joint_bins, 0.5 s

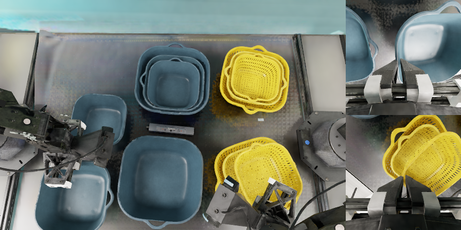R joints 35 5 16 -6 82 62, -163 -193 147, 21 -11 -97, 88 -42 24, 2. L joints -7 -14 51 -14 51 4, -68 236 85, -20 -4 -98, -98 4 20, 2. Camera -129 12 716, 29 -2 -96, 2 -100 3

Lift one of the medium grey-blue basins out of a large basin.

128 128 128 128 128 128 0 128 129 127 127 129 130 0
